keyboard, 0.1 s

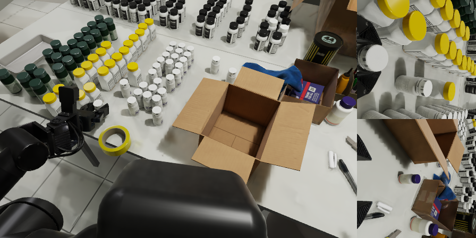R 464 538 151, -15 56 81, 98 0 18, 58. L -299 679 545, 17 52 84, 98 0 -20, 38. Camera 726, 0 81 58, 100 0 0

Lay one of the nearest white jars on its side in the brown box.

R> a2 f7 w14 q1 x1 L> r15 s2 x7
